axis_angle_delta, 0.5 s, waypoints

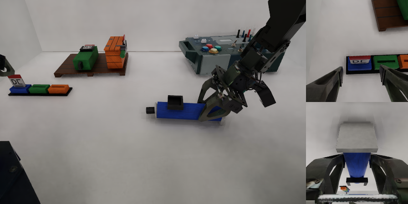R 250 -94 25, 4 49 -87, -100 9 0, 43. L 347 461 95, 75 -1 -66, -2 -100 -1, 52. Camera -111 29 324, 80 1 -60, 0 -100 -1

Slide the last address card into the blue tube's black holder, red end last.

right position: -0.1 0.0 -0.1; rotation: 0.54 0.84 0.04 0.4; gripper: 3.2
left position: -0.1 0.1 -0.6; rotation: -0.39 0.87 0.29 0.9; gripper: 5.3
